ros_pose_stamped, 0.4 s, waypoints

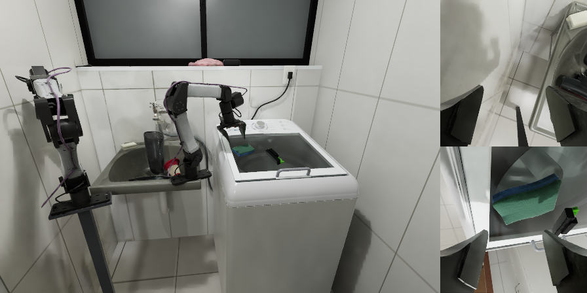R -3 -481 165, -5 -27 -96, -15 -95 27, 75. L 280 274 293, 82 0 -57, 0 -100 0, 87. Camera -873 43 535, 83 -41 -38, -45 -90 0
right_pose: {position: {x: -0.0034, y: -0.4807, z: 0.1650}, orientation: {x: 0.988, y: -0.076, z: -0.017, w: 0.137}}
right_gripper: {position: 0.0752}
left_pose: {position: {x: 0.2801, y: 0.2741, z: 0.2932}, orientation: {x: 0.887, y: 0.000, z: 0.462, w: 0.002}}
left_gripper: {position: 0.0870}

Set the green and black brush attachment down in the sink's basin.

right_pose: {position: {x: -0.1184, y: -0.5846, z: 0.1676}, orientation: {x: 0.996, y: -0.041, z: 0.069, w: 0.046}}
right_gripper: {position: 0.0763}
left_pose: {position: {x: 0.2801, y: 0.2741, z: 0.2934}, orientation: {x: 0.887, y: 0.000, z: 0.463, w: 0.002}}
